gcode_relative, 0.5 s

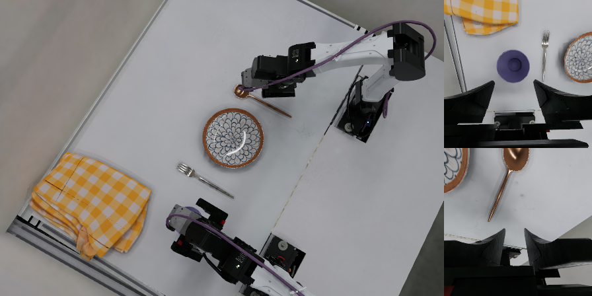R 252 -204 93, 20 -2 -98, 57 -81 14, 44. L 250 299 156, 65 1 -76, 1 -100 0, 95. Camera 201 229 1224, 10 -14 -98, -86 -51 -1

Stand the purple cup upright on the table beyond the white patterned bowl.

T1 G91 G1 X5.4 Y-13.6 Z1.6 A0.7 B0.9 C-1.0 S44.0
T2 G91 G1 X-1.0 Y0.3 Z-0.3 A0.0 B0.3 C-0.1 S96.0
